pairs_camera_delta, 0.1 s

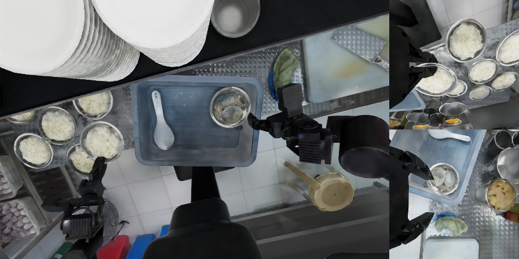R 250 -72 617, -7 -40 91, 94 -32 -7, 99. L -382 123 703, -11 -68 73, 10 -74 -67, 11. Camera 805, 0 23 -97

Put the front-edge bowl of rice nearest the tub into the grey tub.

R: position x=+0 y=+0 z=+0 grip=-1 | L: position x=+9 y=+2 z=-47 rotation rx=+1.3 ry=-0.4 rz=+0.0 grip=-11
